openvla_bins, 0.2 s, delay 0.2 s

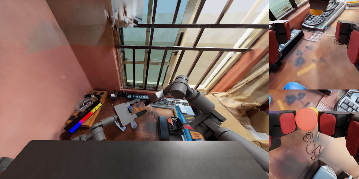R 173 136 802, -17 41 90, 91 -29 30, 6. L 71 173 788, 74 -16 65, 47 81 -34, 106. Base. Head 0 43. Camera 796, 0 -73 -68

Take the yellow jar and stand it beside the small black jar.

128 128 128 128 128 128 0 134 123 119 136 137 133 255 128 128 128 128 128
